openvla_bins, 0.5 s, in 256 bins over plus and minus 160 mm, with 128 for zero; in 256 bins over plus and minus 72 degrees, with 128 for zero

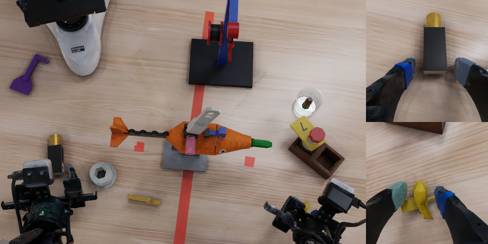R 219 156 871, 13 -24 96, 88 48 1, 36. L -242 91 913, -9 -58 81, 99 -11 4, 47. Camera 910, 0 -32 -95

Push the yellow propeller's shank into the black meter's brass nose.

127 128 128 128 128 129 0 128 128 128 128 128 128 0
